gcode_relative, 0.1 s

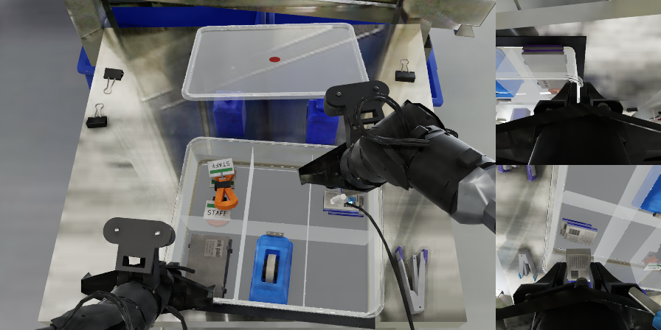R 333 -112 99, 35 9 -93, -19 98 3, 29. L 199 137 66, 57 -4 -82, 7 100 0, 3. Camera 7 -14 705, 49 6 -87, 4 -100 -5

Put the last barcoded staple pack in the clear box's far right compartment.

T1 G91 G1 X0.7 Y-0.6 Z-0.3 A0.0 B0.0 C0.0 S17.6
T2 G91 G1 X0.0 Y0.0 Z0.0 A0.0 B0.0 C0.0 S0.0
